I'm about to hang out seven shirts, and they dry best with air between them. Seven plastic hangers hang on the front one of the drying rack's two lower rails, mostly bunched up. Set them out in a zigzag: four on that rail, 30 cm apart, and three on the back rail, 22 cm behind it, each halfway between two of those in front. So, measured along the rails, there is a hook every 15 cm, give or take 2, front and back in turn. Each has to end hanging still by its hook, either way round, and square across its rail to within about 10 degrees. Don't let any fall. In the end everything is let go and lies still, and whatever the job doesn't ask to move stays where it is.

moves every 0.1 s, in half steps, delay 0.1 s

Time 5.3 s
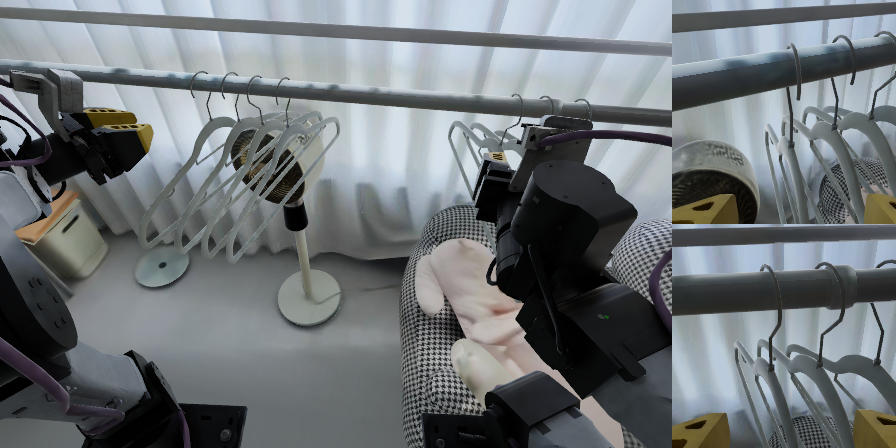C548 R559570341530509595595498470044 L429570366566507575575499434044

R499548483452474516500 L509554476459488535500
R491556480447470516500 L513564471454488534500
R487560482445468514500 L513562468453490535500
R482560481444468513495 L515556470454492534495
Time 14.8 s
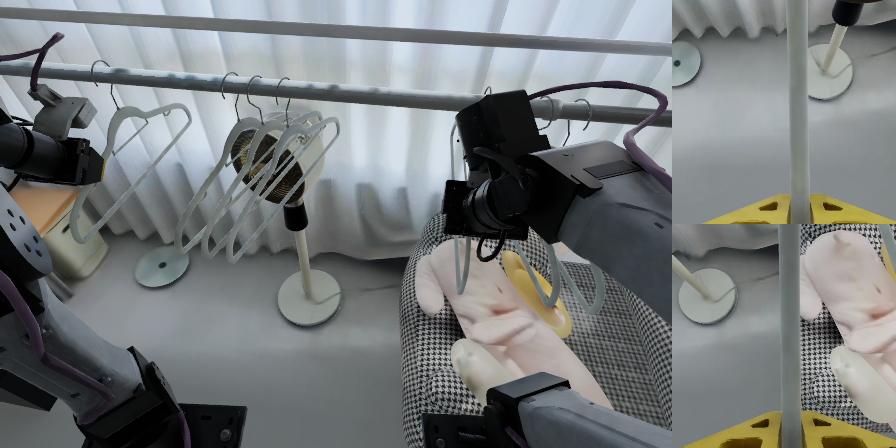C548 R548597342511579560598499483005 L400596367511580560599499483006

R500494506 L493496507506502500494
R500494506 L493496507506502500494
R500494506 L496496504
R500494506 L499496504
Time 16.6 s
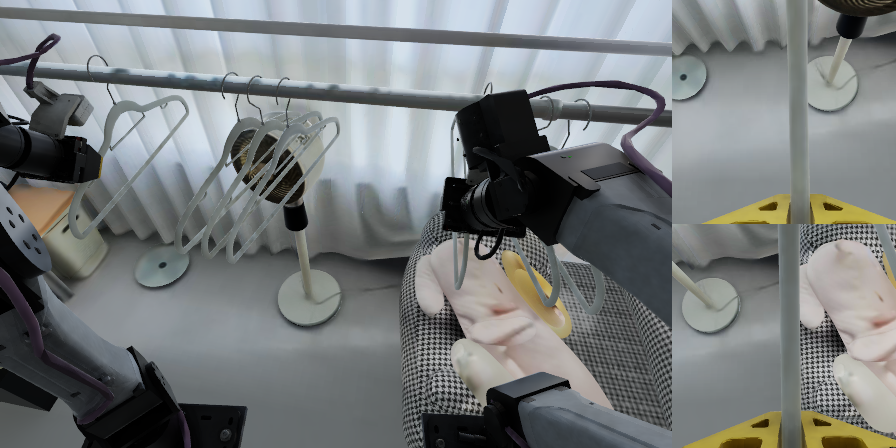C548 R547597344511577563598500482006 L398595369511577563598501482006

R501520493496500499519 L505520491497500497519
R501520493496500499512 L505520491494500497512
R501522490493500499500 L507522487493500496500
R501522487493500499500 L507522487493498496500
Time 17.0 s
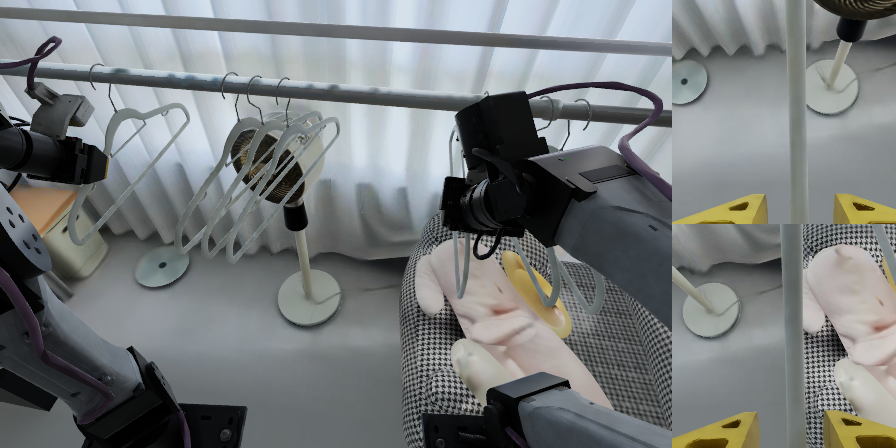C548 R547596344512576564598500482024 L398595370511576564598501482024

R501524487491500497500 L507522487493498496500
R501520484491498497506 L505518483493498496505
R501516482491498497506 L505514480493498496505
R496498469491498497500 L502496466493498496500
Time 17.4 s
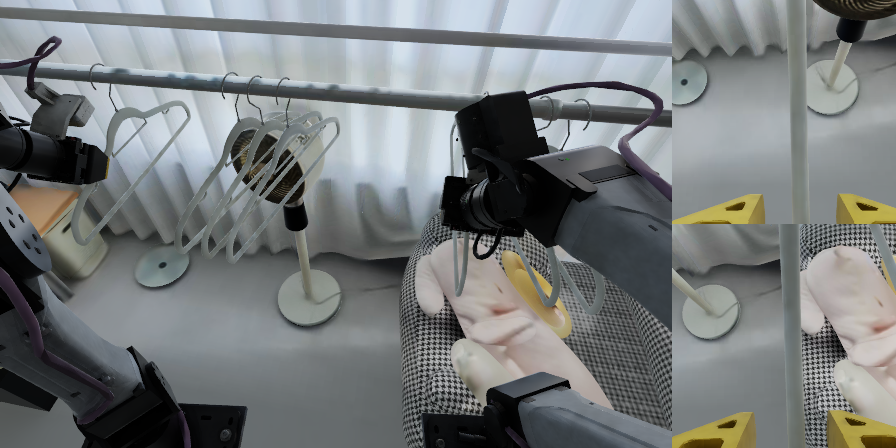C548 R548596344512576564598500481028 L398595370511576564598501482027

R494480456491498497500 L501478455493498496500
R501464446493496499500 L512464443496500496500
R512456443493498499500 L528450438501504499500
R541478445489492498500 L560464439507508498500
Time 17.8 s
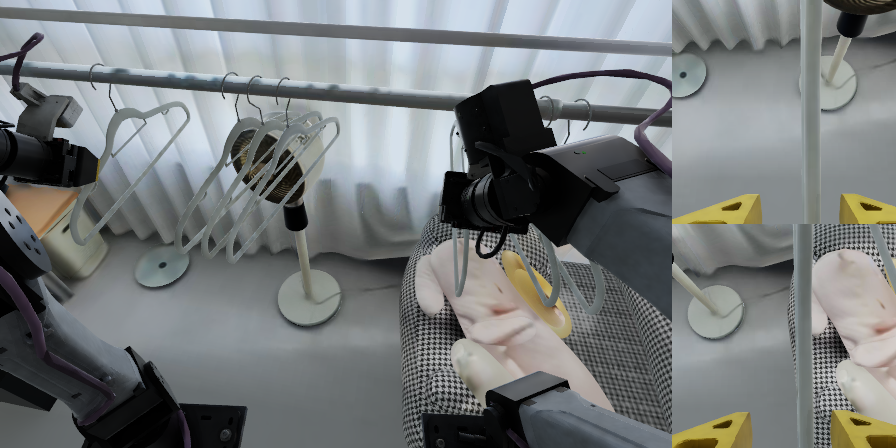C548 R546590341510575566599501483029 L397593365511576564599500483028

R562502451486486495500 L583486441511512494500
R571518457484480496500 L593512445510512490500
R562524463484468496500 L593524453510514490500
R553530467484458499500 L594520462514514491500
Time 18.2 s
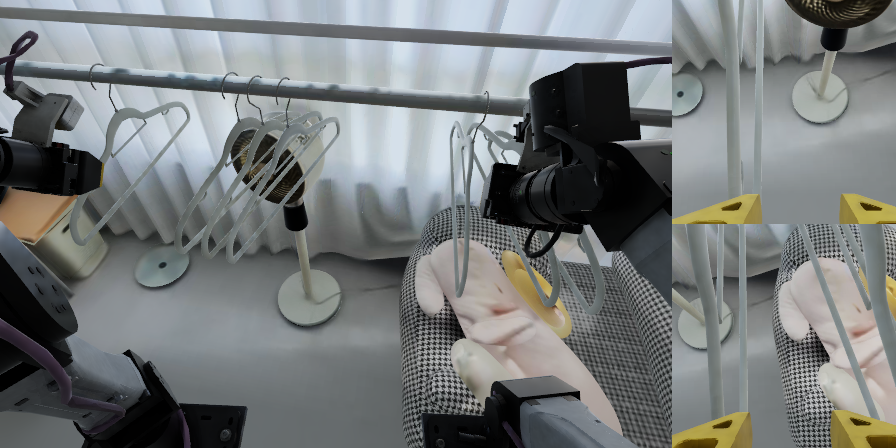C548 R559585337514573567598501479029 L406588357514571569598501479028

R546532472483454501500 L594516464518514492500
R532532475486452503500 L594514464520512491500
R522526479490452505500 L592512466518512490500
R518520484495454506500 L591514467517510488500
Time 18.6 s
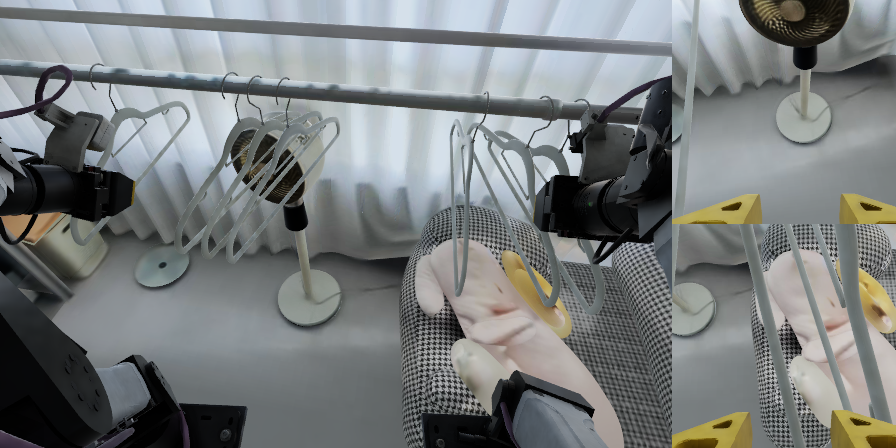C548 R574586333513576564599497484029 L420590351521564574596502471028

R517514485499460507500 L589516466517510488500
R514512488500464508500 L589518463515510487500
R511512488500466508500 L585518465515508487500
R505510491500470508500 L587520469514508485500
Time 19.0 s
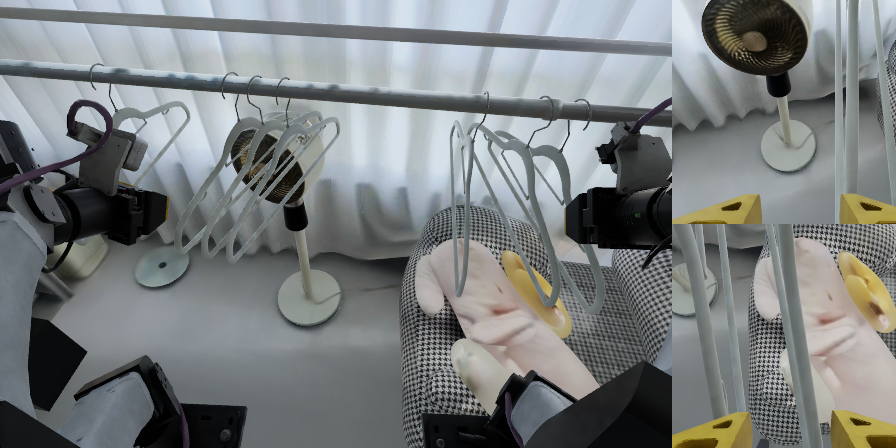C548 R584589331507578562600496493029 L434591346529554579593504464029

R500510492502474510500 L580522473511506486500
R490508493502476510500 L562522481507500487500
R480506495503480511500 L542520490504494490500
R470506497503484511500 L531522496501490493500
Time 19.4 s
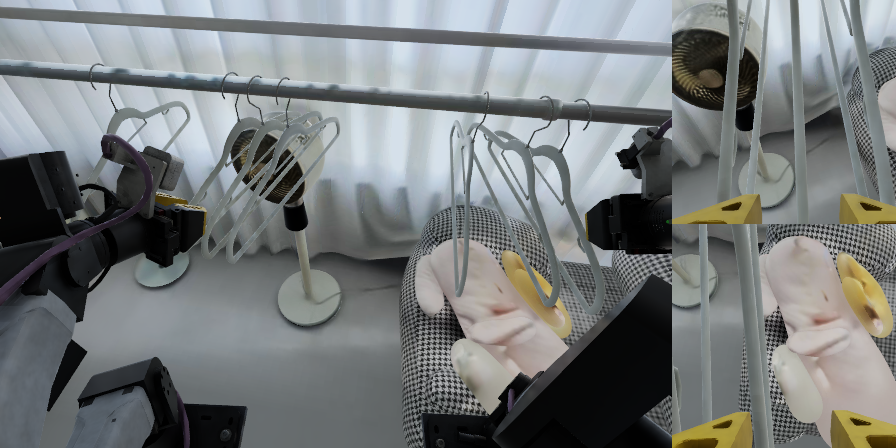C548 R589590330504578562600495500029 L449591341540544580589503454029

R467506497502486513500 L524522498500490494500
R469506495502490513500 L516522501500488494500
R469506495500490514500 L507522501498486496500
R469506495500492514500 L504520501500486497500
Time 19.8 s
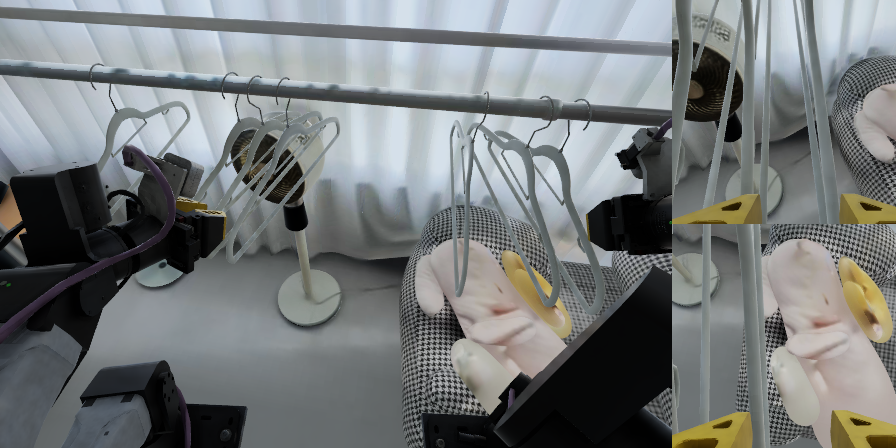C548 R589589330503578563600494502029 L456592340543541580588502452029

R469506495500492514500 L503518503500488497500
R470506497500492514500 L501518501501488499500
R472506495500492514500 L503520503500490500500
R472506495500492514500 L504520501500490500500
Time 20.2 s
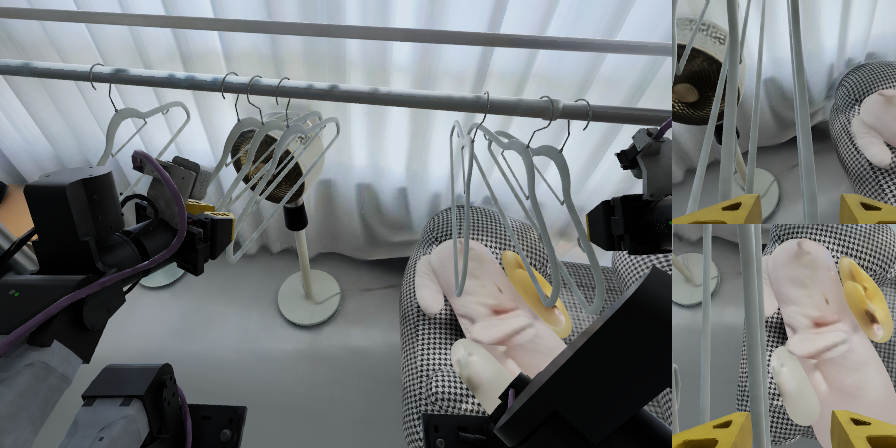C548 R589589330503578563600495503029 L459592340543540581588501452029

R470506497500492514500 L497518503499490499500
R470506497500492514500 L492518503499488499500
R470506497500492514500 L489518503499488499500
R472506495500492514500 L489518503499490499500
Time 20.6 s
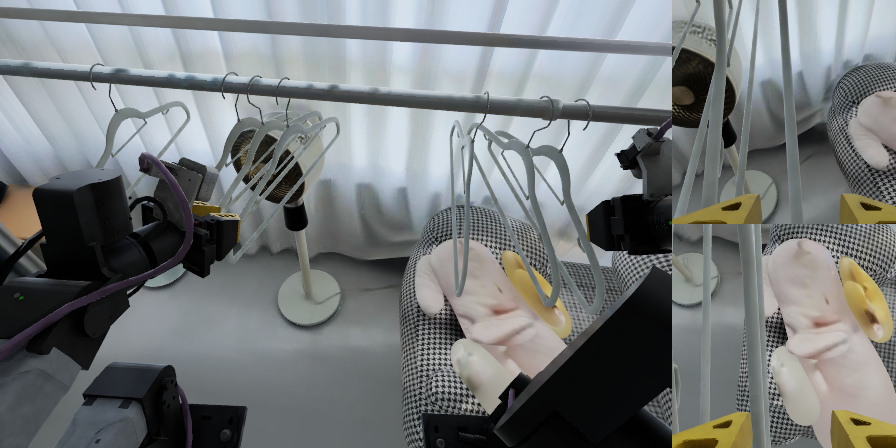C548 R589589330503578563600495503029 L460592339543539581588501453029

R472506495500492514500 L490518502497490500500
R473506497502492513500 L490518502497492500500
R477504498502494510500 L490518502497492500500
R479504496502494510500 L492518500497492500500
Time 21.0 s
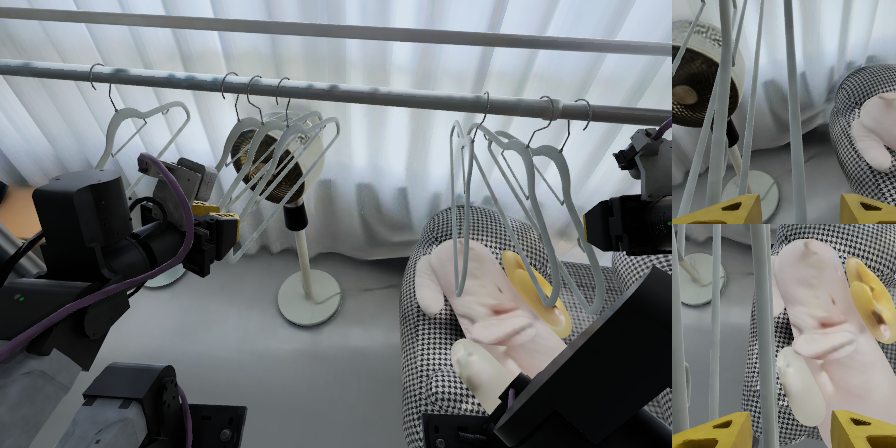C548 R588590330500578563600496504029 L460592340542539582588501453029

R481506496500494508500 L494518500497492500500
R481506496500494508500 L493518502497492500500
R480506495500496508500 L492518500497492500500
R480506495500496508500 L492518500497492500500
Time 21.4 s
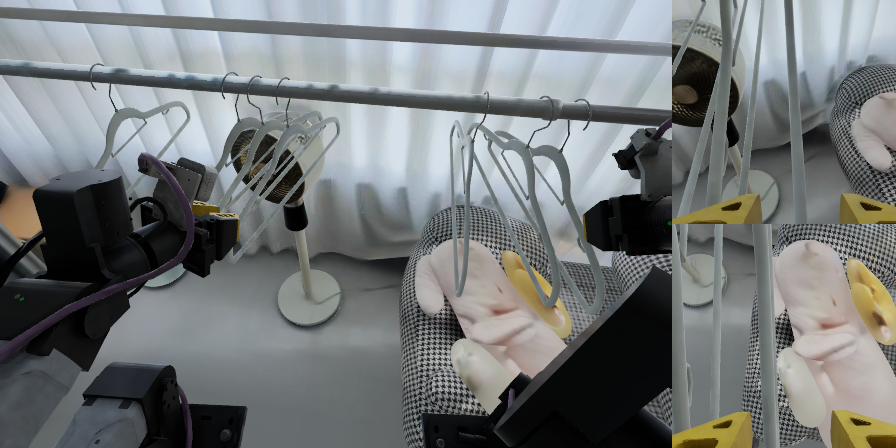C548 R588589330500578563600496504029 L460592340542539582589501454029

R480506495500496508500 L492518500499492501500
R481506496500496508500 L492518500497492500500
R481506496500496508500 L492518500497492500500
R481506496500496508500 L492518500497492500500
R480506495499496510500 L492518500497492500500
R481506496500496508500 L492518500497494500500
R481506496500496508500 L492518500497492500500
R484504496500496508500 L493518502497494500500
R484504496500496508500 L494518500497494500500
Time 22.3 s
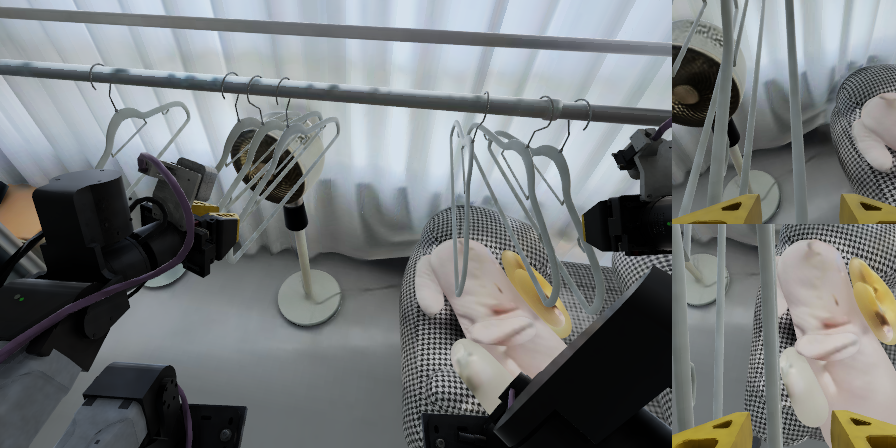C548 R587590330499578563600497504029 L460592340542539582589501454029

R484504496500496508500 L493518502497494500500
R486504498500496506500 L494518500497494500500
R487504496500496506500 L493518502497494500500
R489504498500496506500 L494518500497494500500
R486510500500496506500 L496526502500492500500
R482516505500498506500 L499532501501490499500
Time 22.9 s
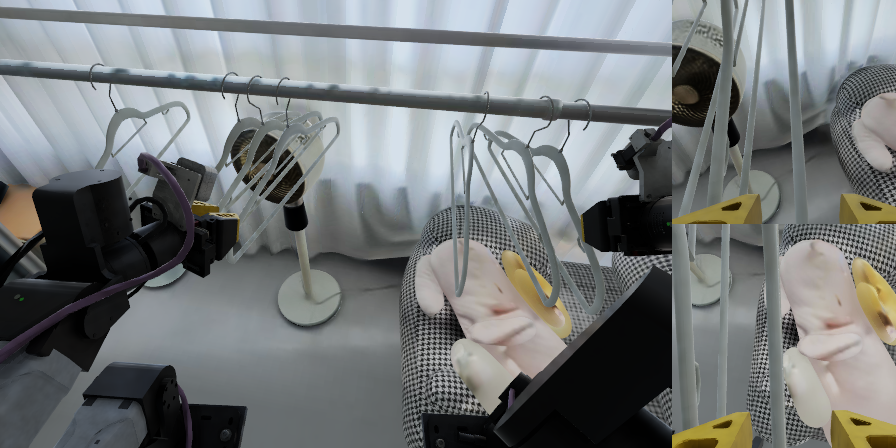C548 R587590330499578563600498505029 L460592340542539582589501454029

R481528512500498506500 L499546504504488496500
R481540518500498506500 L497550509508486494500
R486544520 L495550514511486494500
R495544520 L495544517514488494500
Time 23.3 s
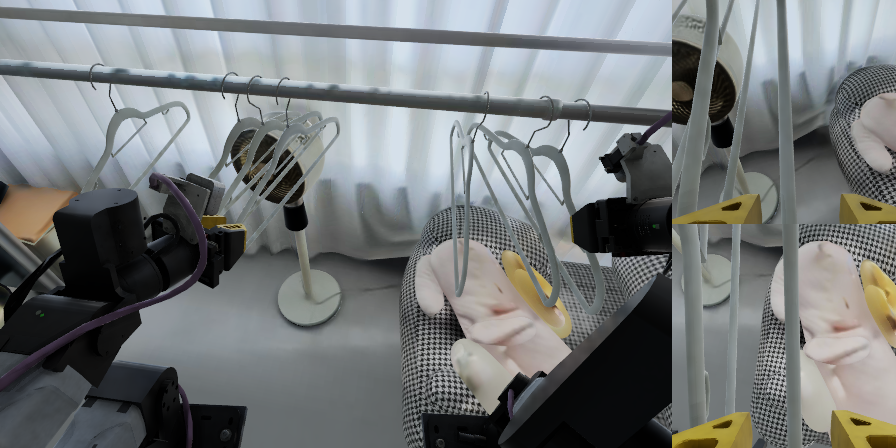C548 R585593332496577563600499507029 L461598339542538582589501454029

R499542521 L492536520518488492500
R501544523 L494532519520490491500
R502540518 L495520517517490491500
R502534513 L495508514514490494500
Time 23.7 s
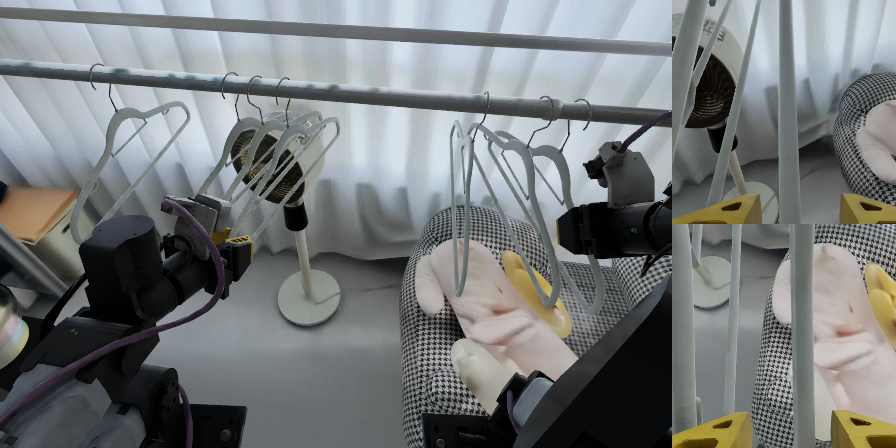C548 R584597335496577564600499507029 L461606341542533585590501456029

R503524506499504501489 L495498511513492495486
R501518501497504503489 L495504506506492497486
R501518499497502503475 L494512503500492497477
R500518497496502504481 L494516503499492499484
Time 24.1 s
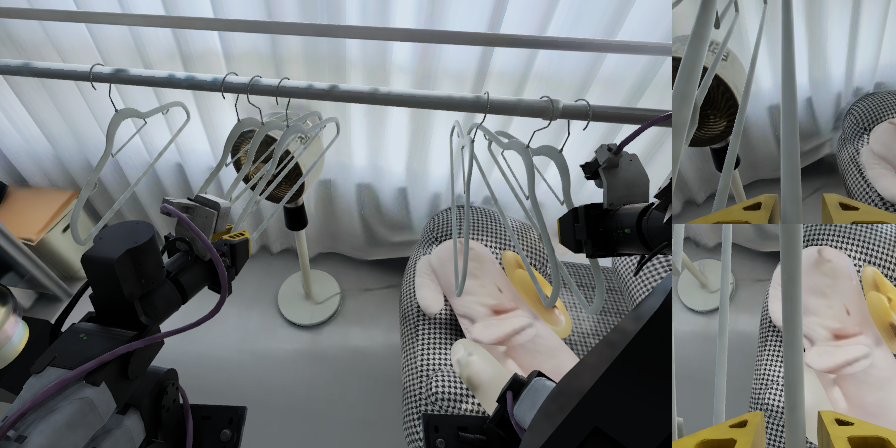C548 R585599337497576564600499506013 L462604342542526587590502456011

R500518497496502504494 L493516502499492499495
R498518496496500504495 L493516502499492499495
R498510496496500504495 L496508502499492499495
R500500494496500504495 L497500500499492499495
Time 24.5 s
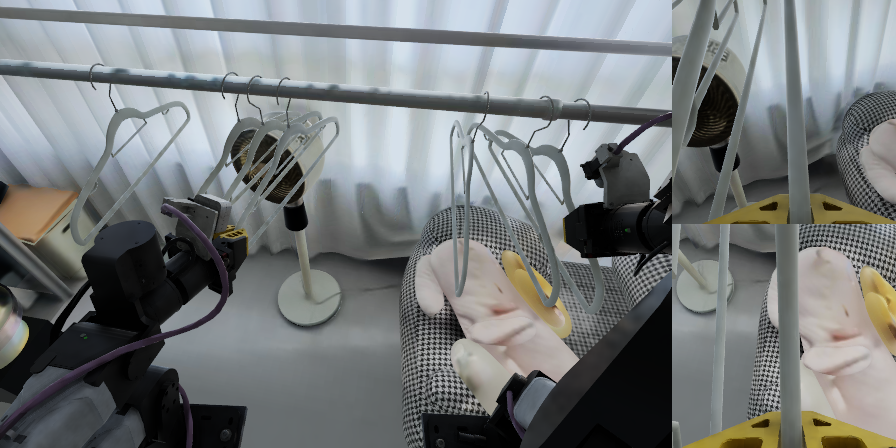C548 R585599337497576565600498506005 L462604342542526587590502456006

R501490493496500504495 L500490500499492499495
R504480493496500504495 L500482500499490499495
R515476492497506503495 L514480497499486499495
R527478489497510503495 L525480496500480497495
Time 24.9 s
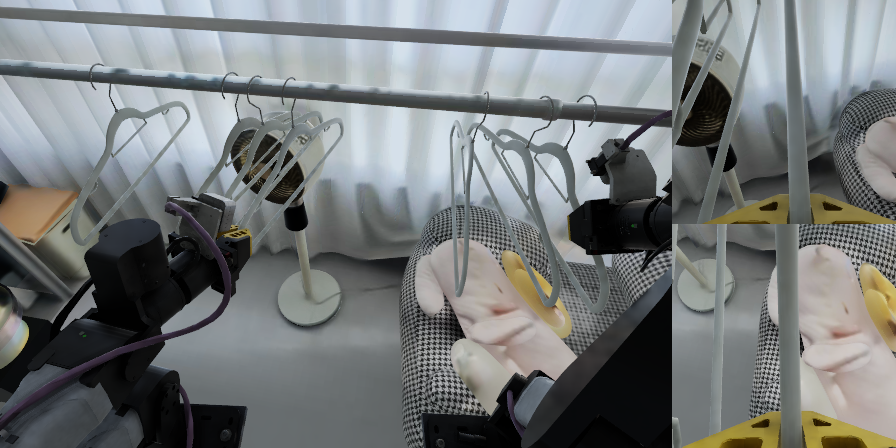C548 R587596337498577564600499504005 L465603341543528586589502454006

R549490483497516503495 L531486496500476497495
R569500479496520504495 L520488502500466497495
R567506481497518503495 L502486510504462498495
R570504484500514503495 L499484510507462496495
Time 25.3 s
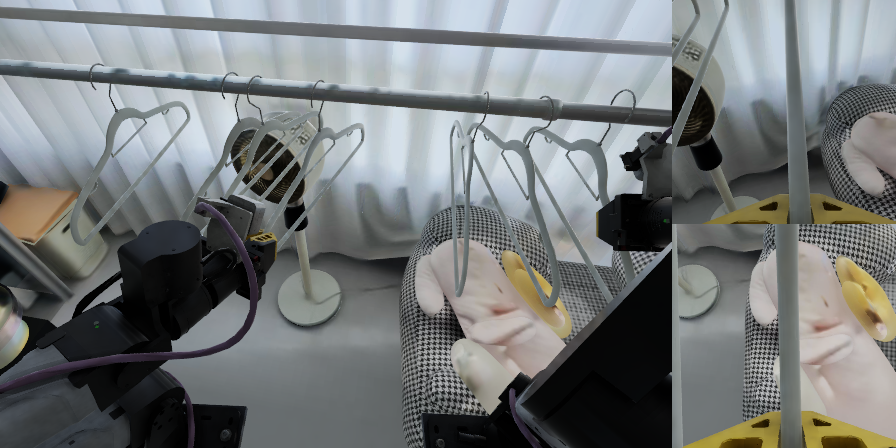C548 R596595334504578563600500494005 L475602338543530585589502454006

R572500485501510501495 L500484508507462496495
R580496488503510500495 L504482507507464493495
R582496492506506500495 L511478505507464493495
R579496495506504500495 L513476504507464493495
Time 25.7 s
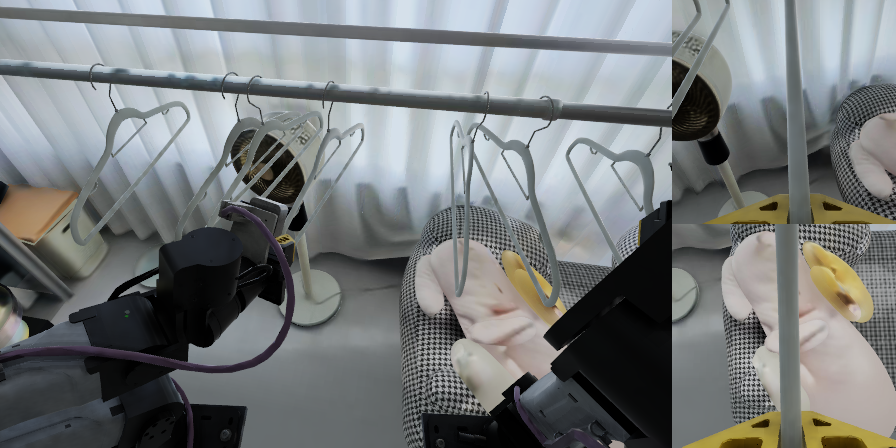C548 R611596330510579560598501482005 L481602337536531588592504461006

R558494500506500500495 L506476505508468491495
R541492503507496498495 L493468513507470490495
R527492506507494498495 L484460518508474488495
R516494507506494500495 L484456520508478491495
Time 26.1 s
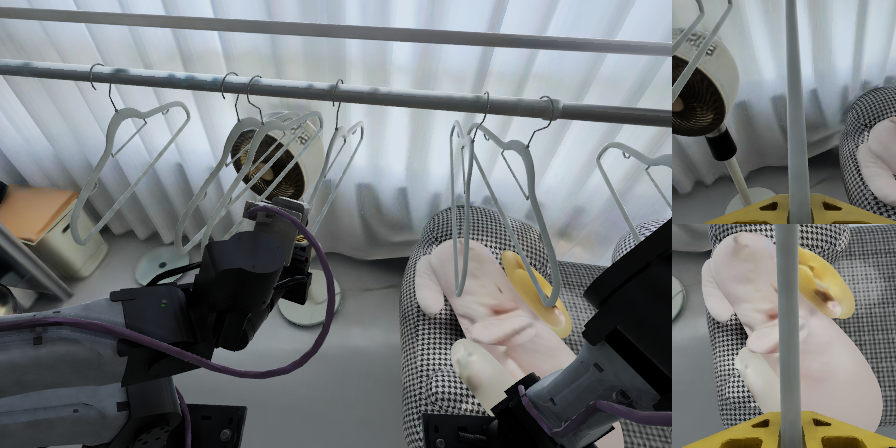C548 R620596329513579560598500479005 L485600338529531590595504468006

R507496507507494501495 L485456522507482493495
R499498507506494503495 L485464527504484496495
R496496507506494503495 L485470530503486497495
R496498507506496503495 L501480534503490500495
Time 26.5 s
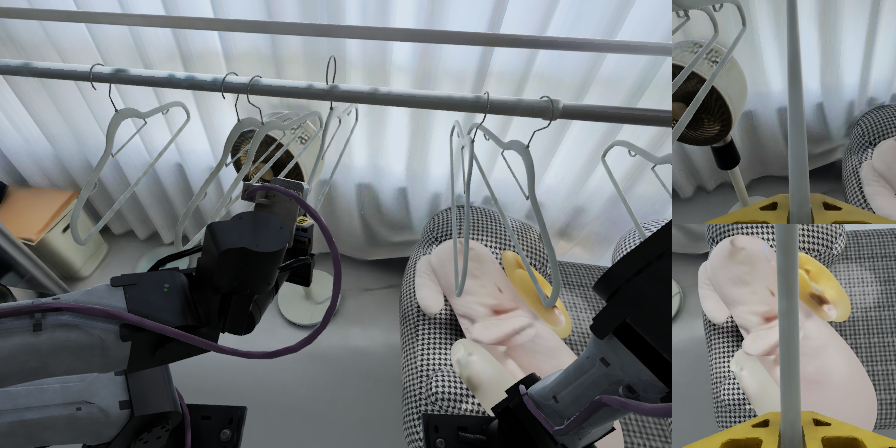C548 R621595329513579560598499480005 L485595341527529592596502472006

R496498507506496503495 L514488538503494500495
R496498507506496503495 L533500544504494498495
R496498507506496503495 L544506550507492496495
R496498507506496503495 L553514549508492494495
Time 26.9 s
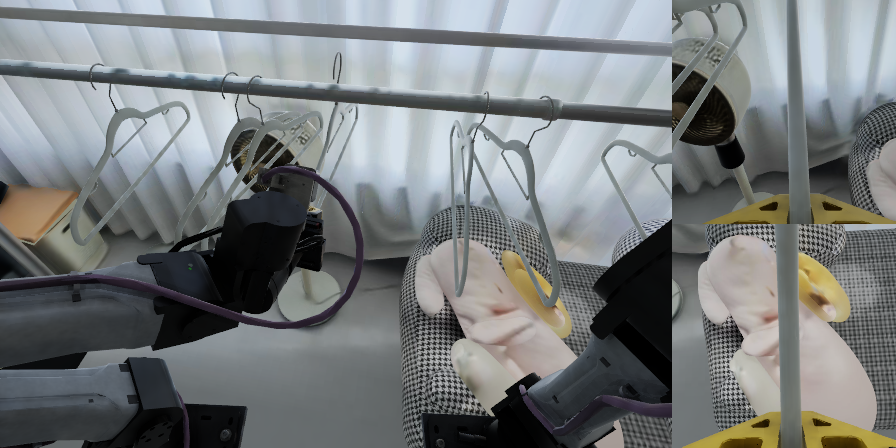C548 R621595329513579560598500480005 L490599348524533591596506473006

R497498506504496501495 L554510548511490488495
L551502548514488485495
L547502552515488484495
L541504558516486482495
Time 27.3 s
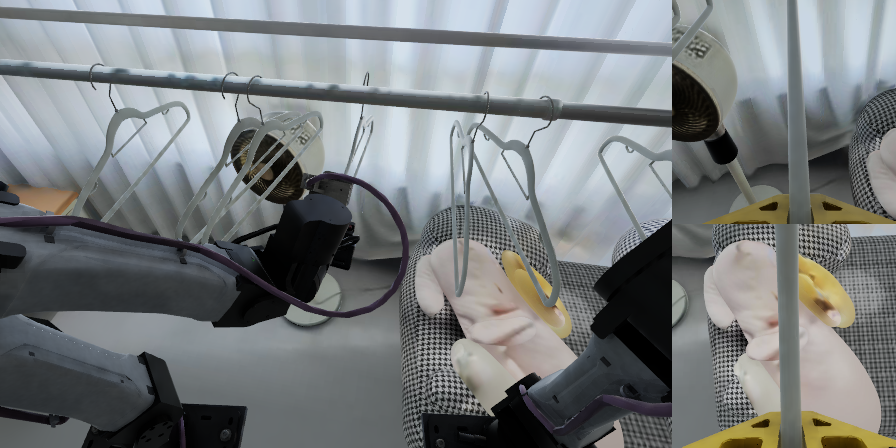C548 R621595330511578562598501481005 L499606353523535591596507472006

L534506560517484485495
L528508567518484487495
L522506573518486487495
L517508579519486488495
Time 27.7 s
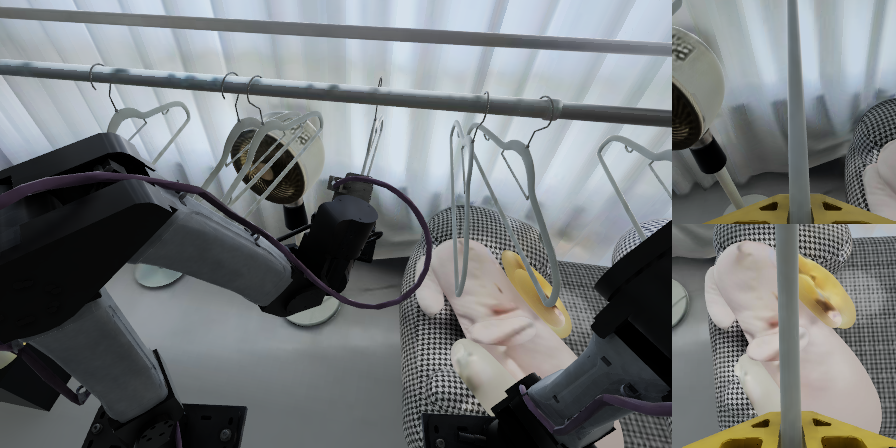C548 R621595330511578562598501482005 L507614364521532592597506476006

L517510579519488488495
L521510577519490488495
L521508572518492490495
L519500576520492491495
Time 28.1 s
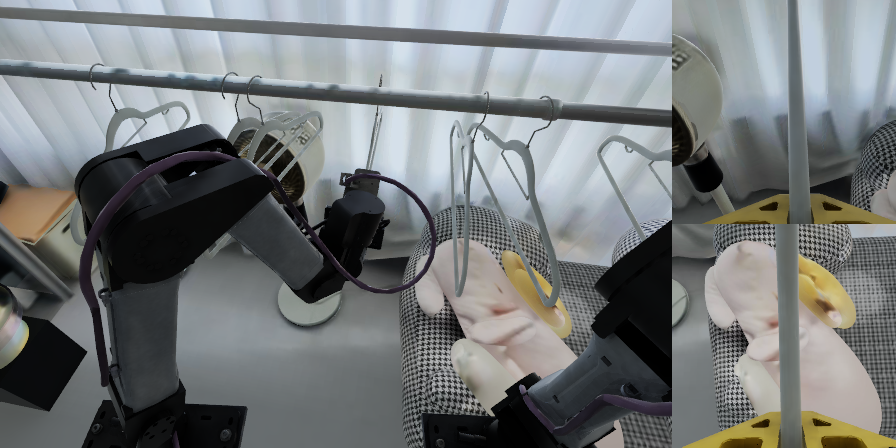C548 R621595330511578562598501482005 L512621376519527594598504479006

L519496579520494491495
L518492572518494492495
L516490573520494494495
L516490573518494495495
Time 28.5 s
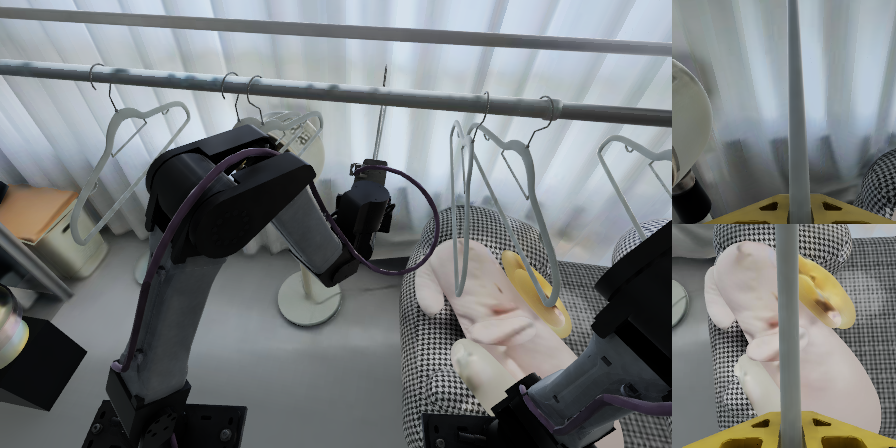C548 R621595330511578562598501482005 L516622389519519596598503480006

L512490563517496497495
L505478562517496497495
L501464564517496497495
L502464551515494495495
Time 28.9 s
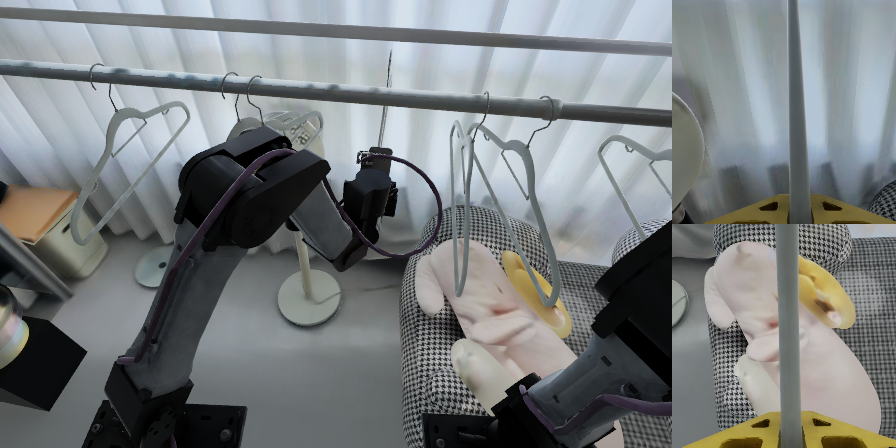C548 R621595330511578562598501482005 L519621399519513597598503480006

L499450545517494497495
L497444538516494498495
L497458527513496498495
L492450520513494498495
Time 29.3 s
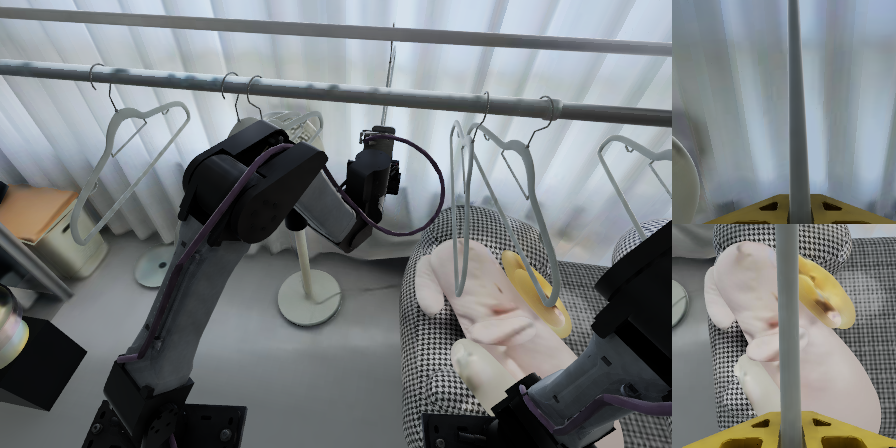C548 R621595330511578562598501482005 L521611408519503598598501481006

L492450512511494500495
L493452507511494500495
L490442502513496498495
L487438496511494497495
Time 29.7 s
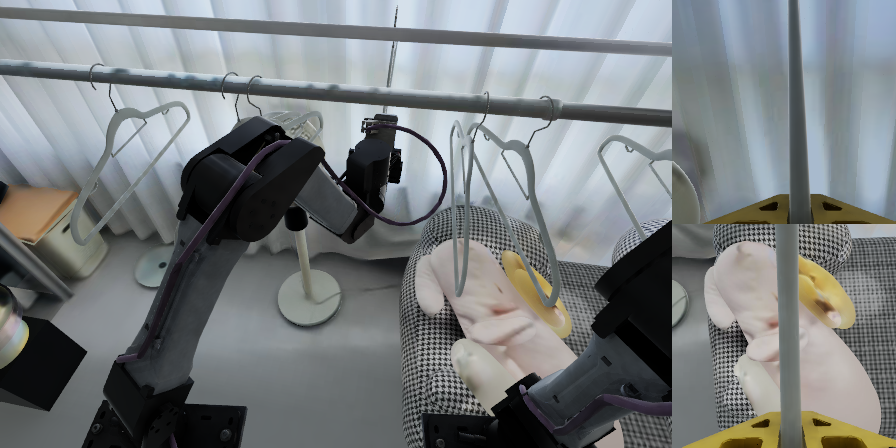C548 R621595330511578562598501482005 L522608409520500598598503480006

L486432492513494495495
L484426491511494494495
L484424491512494493495
L484432488510494493495
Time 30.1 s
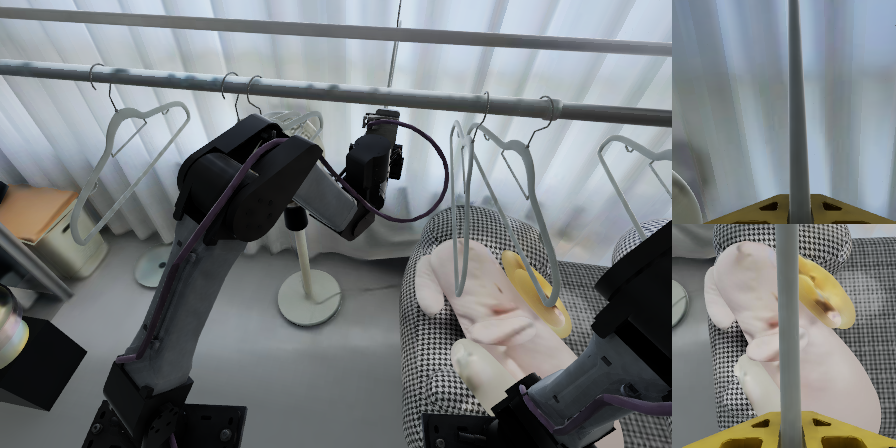C548 R621595330511578562598501482005 L522604409520498598598504480006

L484444488508494494495
L484448488508494494495
L485450486507494496495
L485452486507494496495
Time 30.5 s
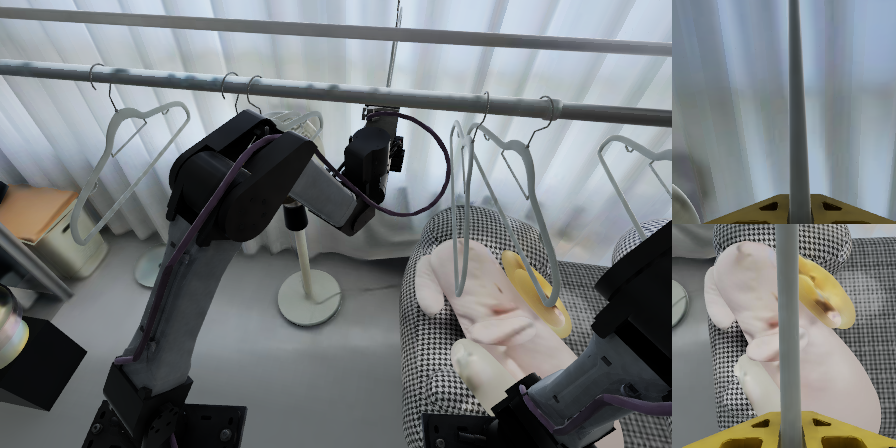C548 R621595330511578562598501482005 L521600409520495598598504480006

L485458486507494496495
L485464486504494496495
L487470488504494496495
L487470488504494496495
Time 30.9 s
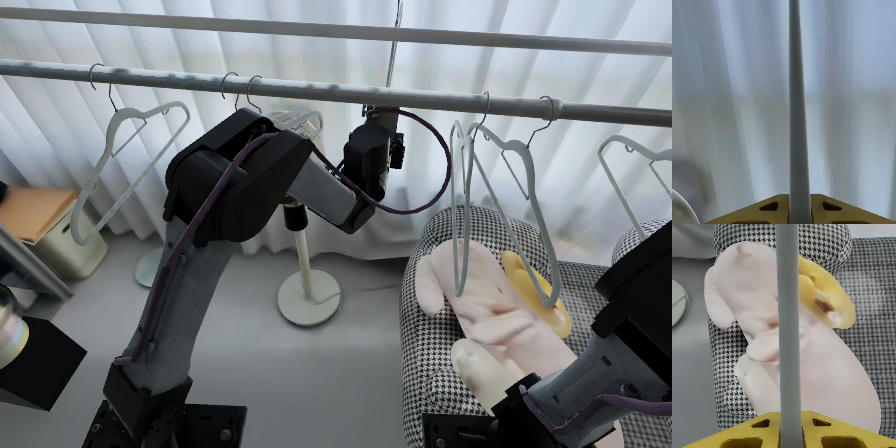C548 R621595330511578562598501482005 L521598409520494598598504481006

L487470488504494496495
L487470488504494496495
L487470488504494496495
L488472489504494496495
L490480493504496496495
L493492496
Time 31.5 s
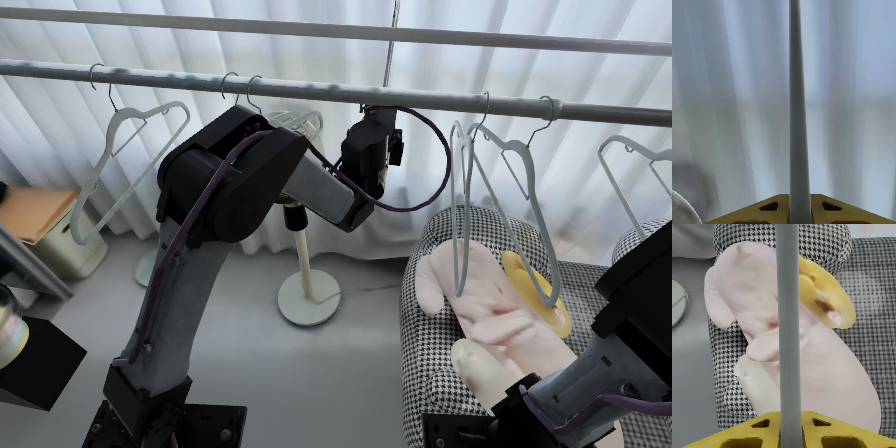C548 R621595330511578562598500482005 L520594408518493598598503482005

L497502497
L497502497
hold
hold
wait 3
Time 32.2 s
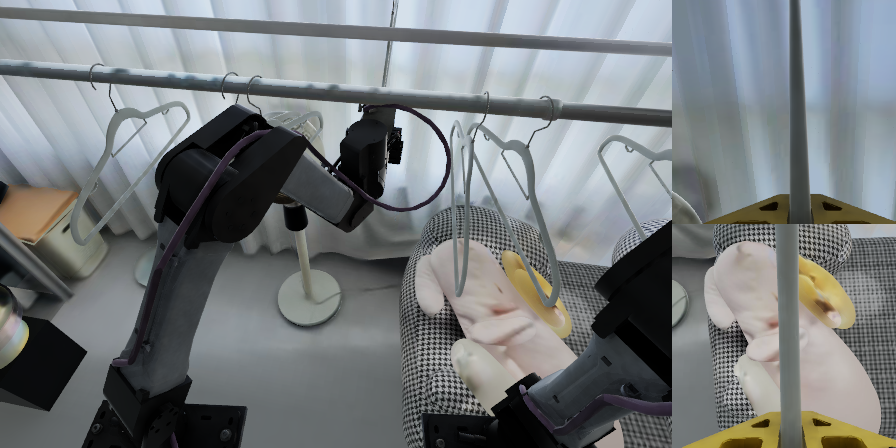C548 R621595330511578562598500482005 L520594408518492598598503482005

hold
hold
hold
hold
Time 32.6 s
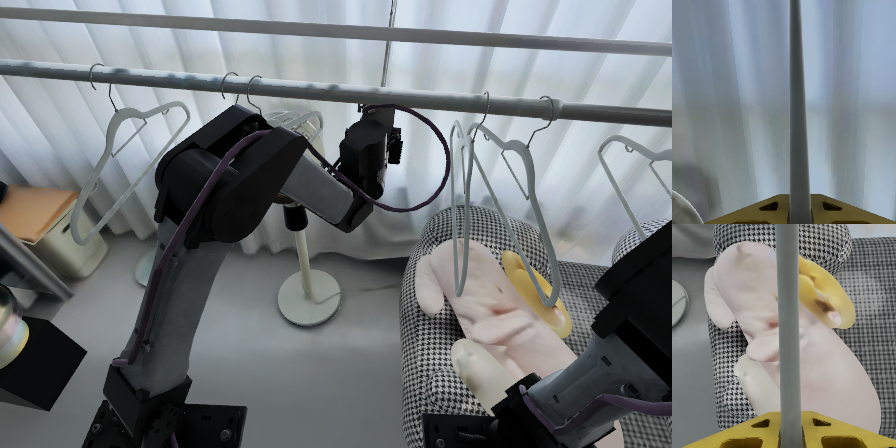C548 R621595330511578562598500482005 L519594408517492598598502483005

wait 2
R500506500 L500504494497500500495
R500508500 L500508486
R500516500 L496516475493500502495
R499524499 L497520465493500502495
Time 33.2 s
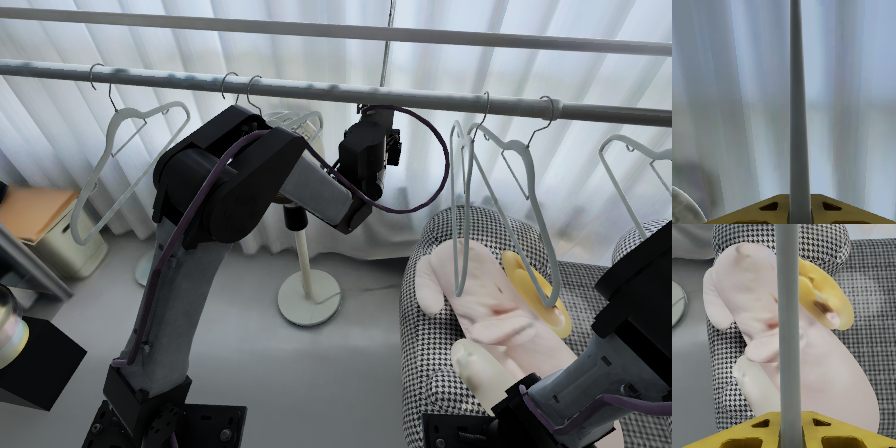C548 R621595330512577562598499482005 L518595406517493598599503483005

R496526499500500503514 L499522460492500500495
R493528496 L499522460490500499495
R493524496497500506520 L498526470491500497495
R491522495497500506509 L495530479491498497495
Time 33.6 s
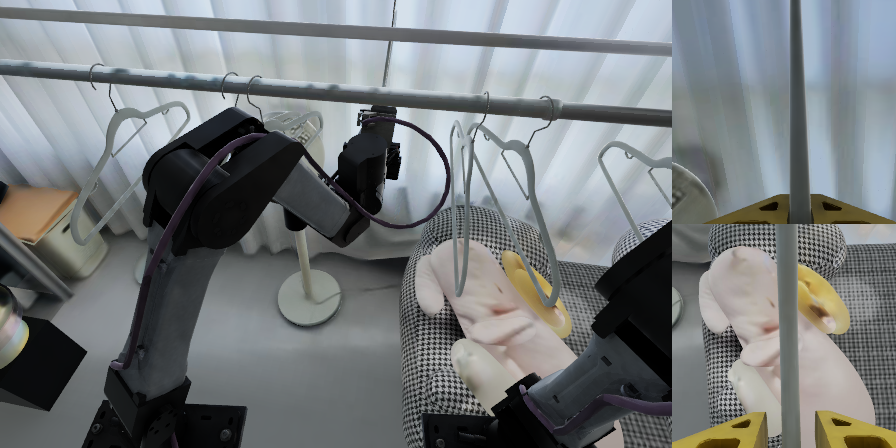C548 R622595330513576563598498482022 L518598399518498598598504482005

R488516489496500507508 L497540492491498497495
R487508485497500506500 L500548497490498499495
R484488471496500507500 L500554494487500499495
R479470458496500507500 L501564487483500501495
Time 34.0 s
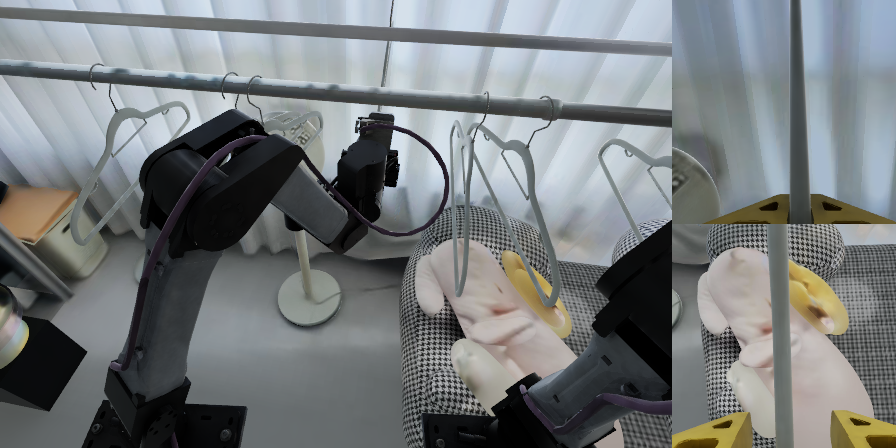C548 R622596330513576563598499481029 L517601398517500599598503483005

R458460460502494504500 L499570477476500502495
R435462467510490501500 L499570466472500507495
R403478483517484502500 L500560462471500508495
R388498496524480503500 L498536468475500506495
